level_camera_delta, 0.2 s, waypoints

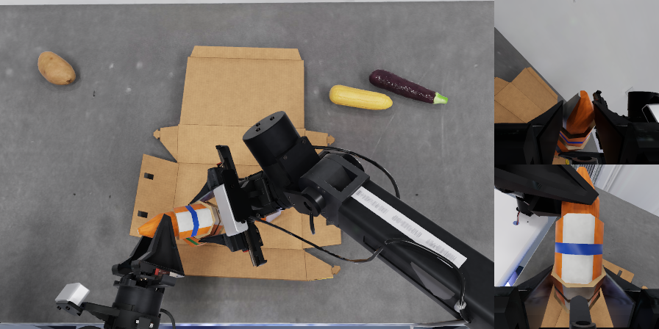R -75 642 238, -79 60 -9, -30 -25 92, 50. L -122 592 213, 18 -6 98, 56 -82 -15, 34. Camera 848, -1 89 46, 100 1 0

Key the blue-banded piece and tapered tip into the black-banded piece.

R499498501501503502458 L497501500497495497466
